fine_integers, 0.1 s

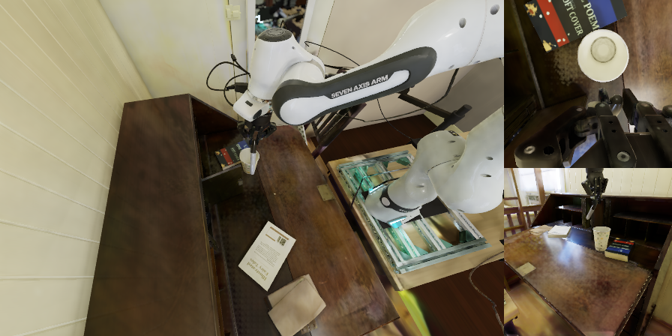R 528 -290 239, 11 -3 -99, -98 15 -11, 21. Camera 637 126 746, -13 -51 -85, -97 23 1
52778,-28997,23921,-19985,23386,-1431,2106

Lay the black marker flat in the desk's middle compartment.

52651,-24688,22800,-16957,23936,-1034,0
